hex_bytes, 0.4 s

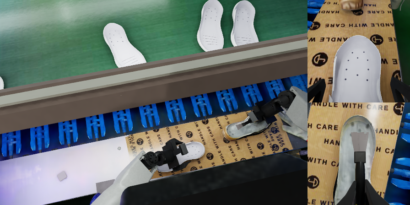R 446 1061 305, -39 90 -18, -41 0 91, 11. L 140 1118 168, 78 58 24, 31 -2 -95, 89. Camera 793, 0 94 35, 100 0 0

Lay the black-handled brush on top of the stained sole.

80980E7F67F98047F6FFF7E97FF801800800800014
